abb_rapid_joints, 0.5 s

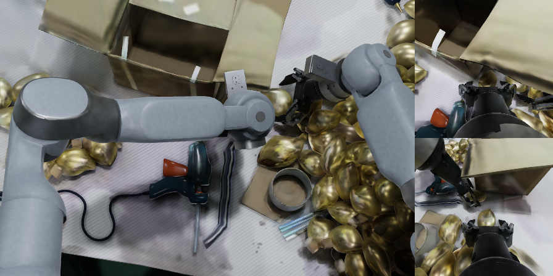R joints -13 69 -35 49 3 -12 -65, 577 -66 12, 1 50 -87, 100 -2 0, 88. L joints -2 -72 76 -78 -144 -9 -67, 536 42 13, 35 14 -93, 36 -93 0, 102. Camera 97 11 1270, 28 5 -96, 18 -98 0
T_ROB_R: MoveAbsJ [-12.9,69.3,-35.2,48.8,2.6,-12.4,-64.6], vmax, fine, tool0;
T_ROB_R: g_MoveTo 88.3;
T_ROB_L: MoveAbsJ [-1.9,-71.7,75.9,-78.2,-144.4,-8.7,-66.8], vmax, fine, tool0;
T_ROB_L: g_MoveTo 101.8;

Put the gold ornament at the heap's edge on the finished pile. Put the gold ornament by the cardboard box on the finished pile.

T_ROB_R: g_MoveTo 47.0;
T_ROB_L: MoveAbsJ [-1.9,-71.6,75.8,-78.4,-144.3,-8.7,-66.8], vmax, fine, tool0;
T_ROB_L: g_MoveTo 61.3;
